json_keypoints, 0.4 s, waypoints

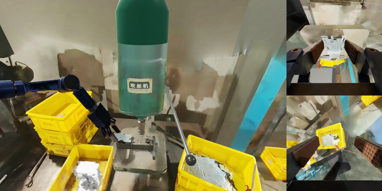R 246 -503 569, 55 2 -84, -52 -77 -36, 75. L 508 128 352, -3 -48 -87, 100 -5 0, 49. Base. Camera 12 -2 866, 87 0 -50, 0 -100 0
{"right": {"points": [180.0, -505.8, 669.8, 270.3, -466.1, 586.5, 220.8, -539.8, 552.1]}, "left": {"points": [510.9, 186.6, 456.8, 542.0, 126.6, 351.8, 473.1, 130.3, 352.0]}, "base": [0.0, 0.0, 0.000]}

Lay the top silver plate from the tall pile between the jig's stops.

{"right": {"points": [180.0, -505.6, 669.8, 270.4, -466.1, 586.4, 220.7, -539.8, 552.1]}, "left": {"points": [508.7, 150.0, 452.3, 534.0, 90.7, 347.1, 476.1, 93.9, 347.3]}}
